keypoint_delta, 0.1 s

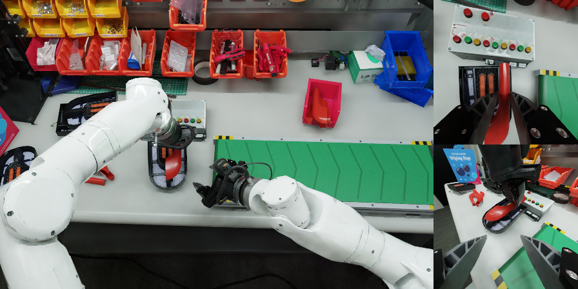R -62 866 480, -64 53 55, 65 0 76, 61. L -143 875 593, 12 95 30, 99 -13 1, 19. Camera 965, -3 83 56, 100 4 0

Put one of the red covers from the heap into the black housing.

R500500500503500503497500496 L503508500487503500516499500
